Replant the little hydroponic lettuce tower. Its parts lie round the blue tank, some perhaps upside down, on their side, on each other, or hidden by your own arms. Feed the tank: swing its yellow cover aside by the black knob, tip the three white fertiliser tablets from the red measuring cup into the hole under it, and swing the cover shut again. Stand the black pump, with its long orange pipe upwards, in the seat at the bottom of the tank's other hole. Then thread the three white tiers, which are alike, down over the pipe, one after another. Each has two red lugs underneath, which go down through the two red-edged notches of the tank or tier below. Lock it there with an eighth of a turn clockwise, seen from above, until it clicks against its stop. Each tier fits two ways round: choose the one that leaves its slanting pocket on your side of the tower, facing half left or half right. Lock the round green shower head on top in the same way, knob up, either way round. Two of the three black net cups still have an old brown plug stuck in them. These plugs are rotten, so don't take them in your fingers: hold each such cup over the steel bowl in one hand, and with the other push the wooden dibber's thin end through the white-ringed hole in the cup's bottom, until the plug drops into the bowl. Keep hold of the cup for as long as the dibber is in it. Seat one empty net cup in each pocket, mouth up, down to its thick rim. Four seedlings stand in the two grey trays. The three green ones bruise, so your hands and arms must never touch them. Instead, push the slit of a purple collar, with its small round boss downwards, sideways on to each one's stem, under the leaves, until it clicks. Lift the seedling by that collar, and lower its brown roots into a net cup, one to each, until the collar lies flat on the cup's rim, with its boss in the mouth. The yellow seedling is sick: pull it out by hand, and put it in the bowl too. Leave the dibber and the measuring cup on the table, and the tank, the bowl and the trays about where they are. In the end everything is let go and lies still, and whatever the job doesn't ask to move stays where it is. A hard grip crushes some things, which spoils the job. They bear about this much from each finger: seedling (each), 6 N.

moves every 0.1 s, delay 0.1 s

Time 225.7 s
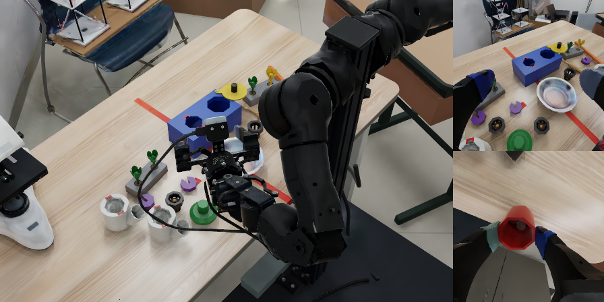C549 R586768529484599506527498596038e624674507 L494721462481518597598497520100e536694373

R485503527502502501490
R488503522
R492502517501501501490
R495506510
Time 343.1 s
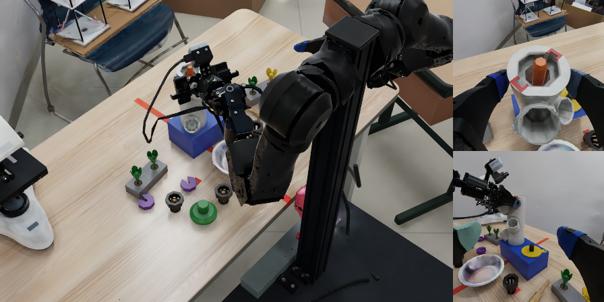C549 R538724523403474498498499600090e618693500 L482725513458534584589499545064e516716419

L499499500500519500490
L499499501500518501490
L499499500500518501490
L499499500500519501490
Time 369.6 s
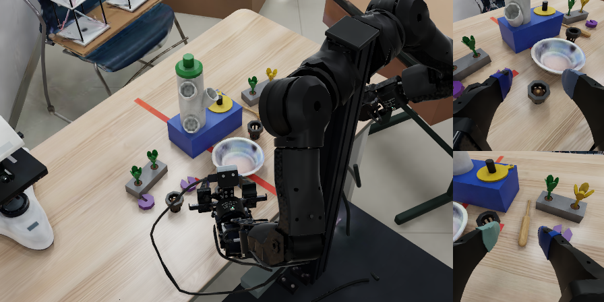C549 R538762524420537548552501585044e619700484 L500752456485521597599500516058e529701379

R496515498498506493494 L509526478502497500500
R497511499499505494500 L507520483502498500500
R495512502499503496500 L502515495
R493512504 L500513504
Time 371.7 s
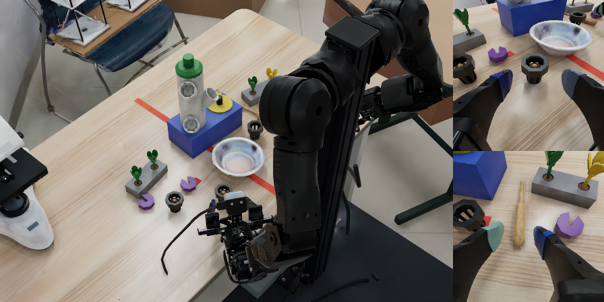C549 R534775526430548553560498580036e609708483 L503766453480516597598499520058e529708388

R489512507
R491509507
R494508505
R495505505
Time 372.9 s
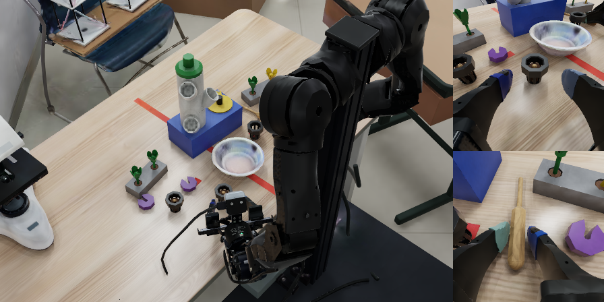C549 R528783530432550553560497580019e599712485 L503766453480516597598499520058e529708388

R500499501500500501485
R500499501500500500485
R501499501501500500485
hold
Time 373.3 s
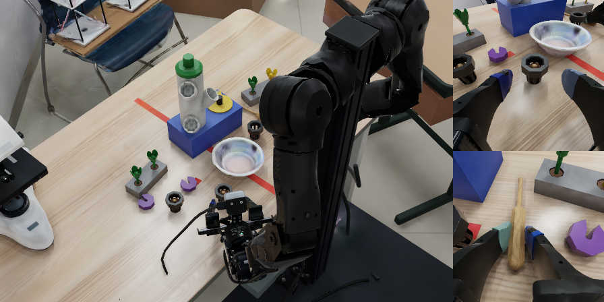C549 R527782530431550553560497580016e599712485 L503766453480516597598499520058e529709388

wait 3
L498504508501499500500
L497508514
L497508516501500501500
L497507512
L497506509
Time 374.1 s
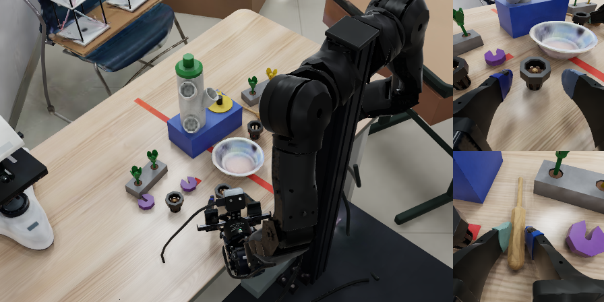C549 R527782530431550553560497580016e599712485 L502769457480515597598500521058e528711393

L498505508
L499504506
L499503505
L499503505
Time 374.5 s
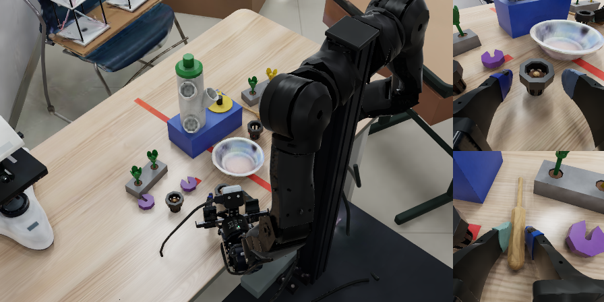C549 R527782530431549553560497580016e599712485 L502770460480515597598500521058e527713396

L499503506
L499503505
L499502502500500500460
L500501500500500500460
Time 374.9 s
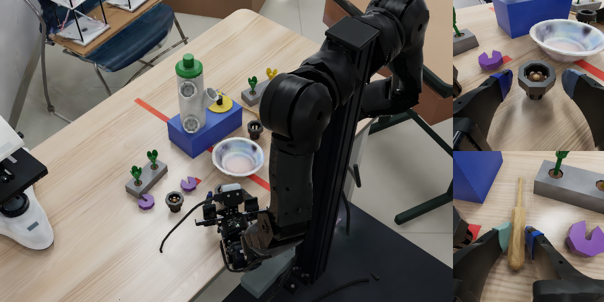C549 R527782530431549553560497580016e599712485 L501771462480515597598500521051e526714398

L501500500500500500460
L501500500500500500461
L500500500500500499461
L500500500500500499461
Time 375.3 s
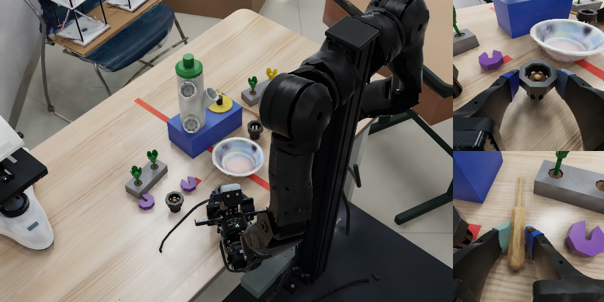C549 R527782530431549553560497580016e599712485 L501771463480515597598500521039e527713398

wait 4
R501489501 L500489499
R502478502500501499490 L499479498
R506467494497497500490 L500468500499499496490
R509464484493493500490 L501464504498497492490
R515473474489489499490 L505469509499497487490
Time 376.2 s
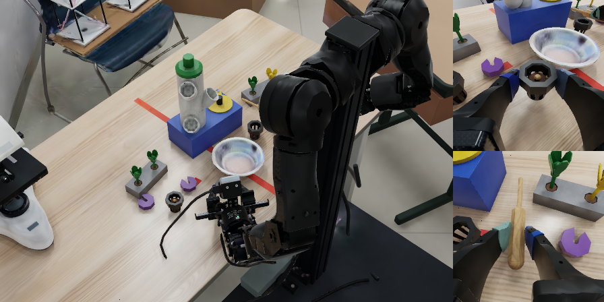C549 R529774529431552550558499581016e606708486 L502764463480519596597495522039e530710391

R517481468487487499490 L505481511498496484490
R514491477491491499490 L503490507498497490490
R513492478491491499490 L502491507498497490490
R516490473488489498490 L503493507496496485490
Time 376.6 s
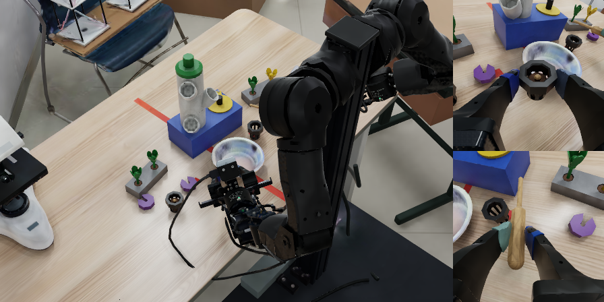C549 R534767518425558532546511588016e617700489 L503757466479526594594479526039e534707386

R515493479492491498490 L502492506498497489490
R514492478492490499490 L502493506498497490490
R517490472488488498490 L502496507496496486490
R514492480491491498490 L502495507498497490490
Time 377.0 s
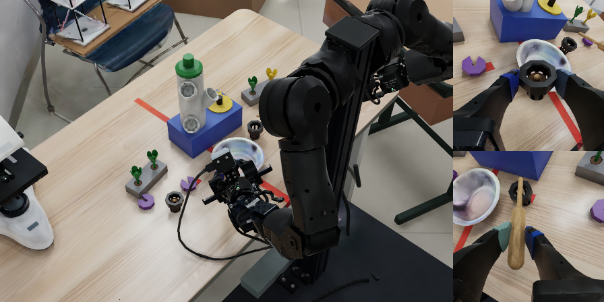C549 R540764508423563513534523591016e622693492 L505755469481535592588464532039e537706386

R514492479491491498490 L501495507498496490490
R517490472488488498490 L501498507496495486490
R515493479492490498490 L500496507498497490490
R514493478491490498490e504487504 L500498507497497489490
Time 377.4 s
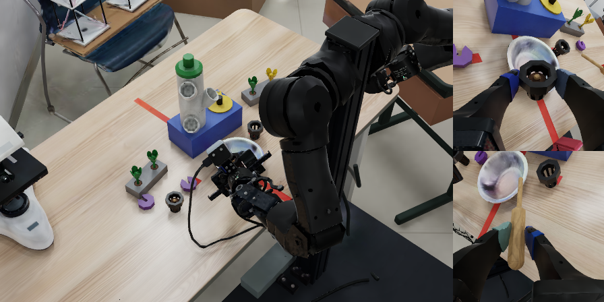C549 R546761499424565493522535591017e625685496 L506754472484542589579451537039e539707387

R515490471488488498490e503486506 L501500509496495485490
R511493479492492498490 L500498508498496490490
R493501490496497499490 L500498507498497490490
R477506495 L502500508496496485490
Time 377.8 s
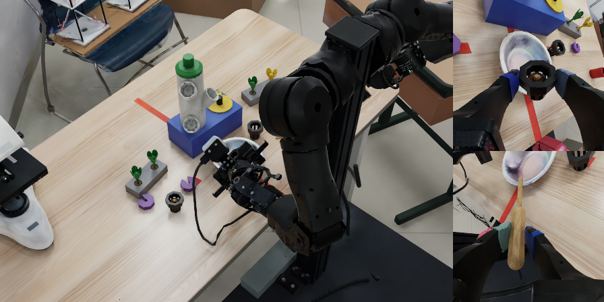C549 R550759490428565477512544589017e626681498 L507754475488549586568440543039e540708390

R480503498 L502499511496495483490
R492501500 L501499512496494483490
L501500511495494482490
L502499512495495482490
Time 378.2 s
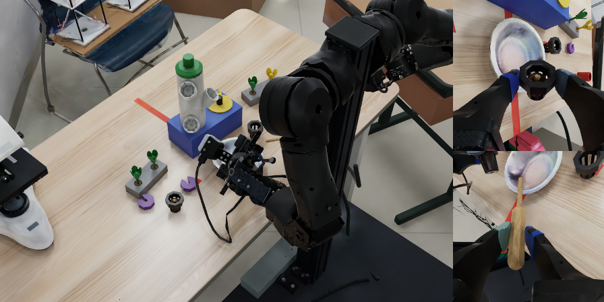C549 R544759489427564476511546588017e624686497 L509755478496557582548430552039e540711394

L502500511495495482490
L502502511496495482490
L503505510495495482490
L503507510494495482490
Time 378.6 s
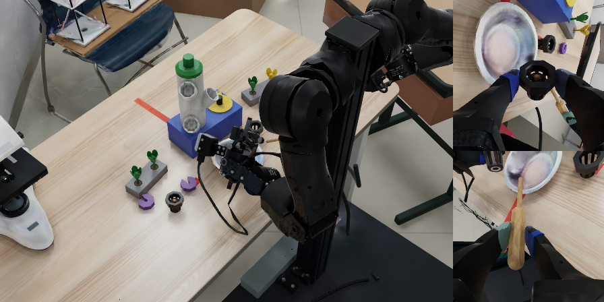C549 R544760489427564476512546588017e624686497 L511755483506563578526424559039e538714400

L503508511495495482490e486506513
L503509511495495481490e485505512
L504512508494496483490
L504511507495496486490
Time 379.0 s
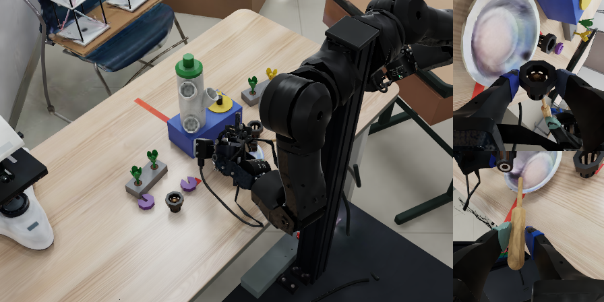C549 R544760489427564476512546588017e624686497 L511758487517565574502425566039e534716406

L504508507497497488490
L501505504498498493490
L499505503498498494490
L501505504498498492490
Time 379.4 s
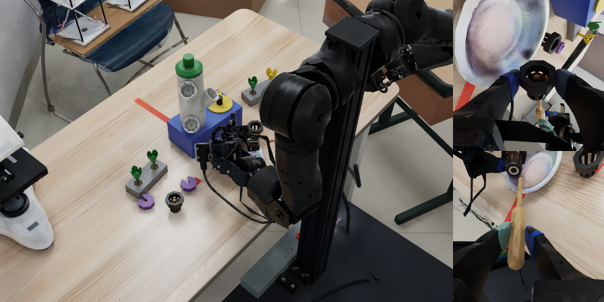C549 R544760489427564476512546588017e624686497 L513761489524566572490428569039e533717410

L502506505498497491490
L502506505497497491490
L501505503498498492490
L499502502499499496490
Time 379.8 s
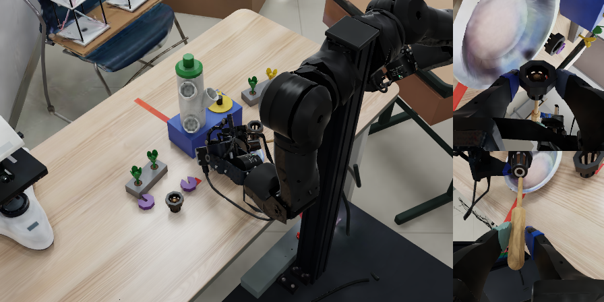C549 R544760489427564476512546588017e624686497 L514763491529565570481432571039e532717413

hold
hold
hold
R497501500
R494502499
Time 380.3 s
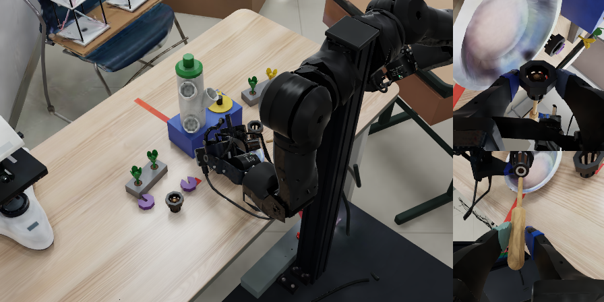C549 R544760489427565476511546588017e624687497 L514763491530565570479433571039e531717414

R494501500
R494501499
R494502500
R493501499
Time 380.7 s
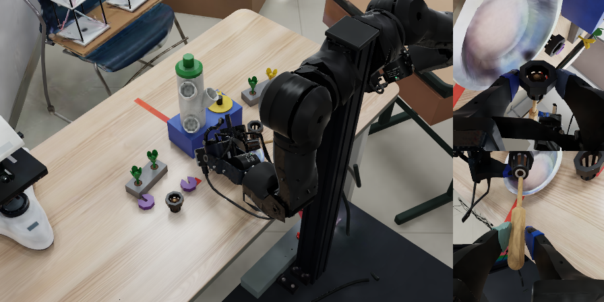C549 R542761489428565476512546588017e623689496 L514763491530565570479433571039e531717414

R493501500
R493501499
R492502500
R494501500
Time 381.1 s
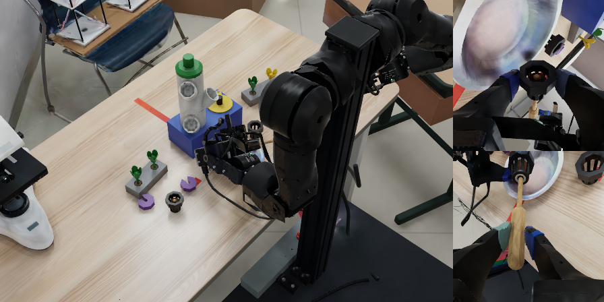C549 R540761488428565476512546588017e622691496 L513763491530565570479433571039e531717414

R494501500
R493501500
R493501500
R493501500
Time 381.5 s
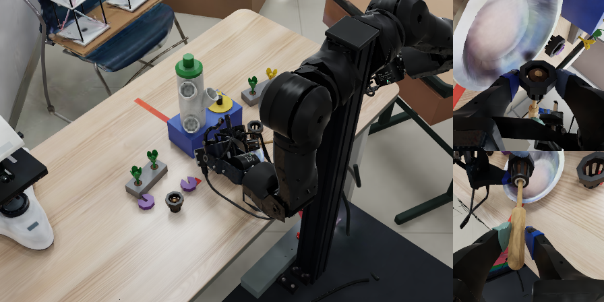C549 R538762488428565476512546588017e620693495 L513763491530565570479433571039e531717414

R493502499
R494501499
R493501500
R492502500
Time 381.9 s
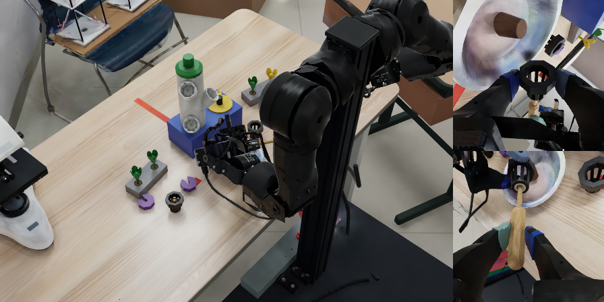C549 R535762488428565476512546588017e619695495 L513763491530565570479433571039e531717414

R493501500
R494501499
R493502500
R493502499
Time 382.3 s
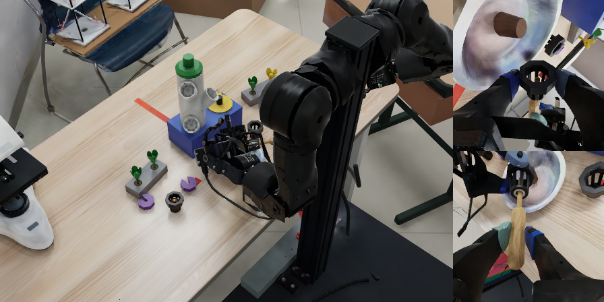C549 R533763488428565476512546588017e617697495 L513763491530565570479433571039e531717414

R493501500
R493501499
R494501500
R497501500
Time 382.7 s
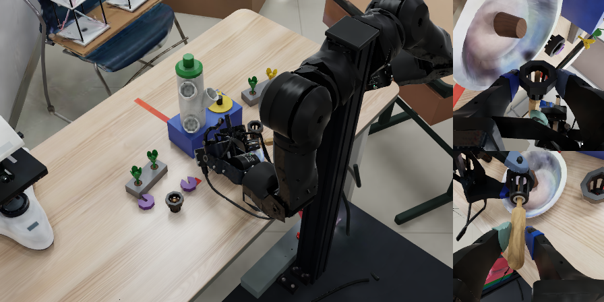C549 R530764488427565476512546588017e616699494 L513763491530565570479433571039e531717414

hold
hold
hold
R509496500
R519493500
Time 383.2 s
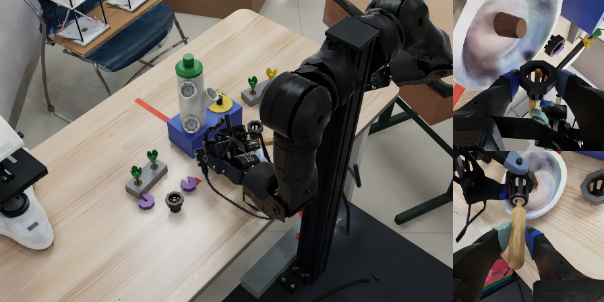C549 R530764488427565476512546588017e616699494 L513763491530565570479433571039e531717414

R516494500
R514495499
R515495500
R516495500
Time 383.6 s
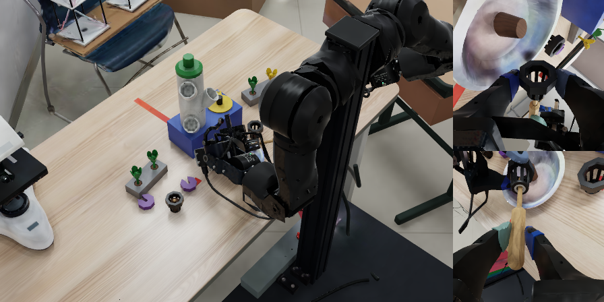C549 R536762488428565476512546588017e619694495 L513763491530565570479433571039e531717414

R509496499
R507497499
R508497500
R509497500
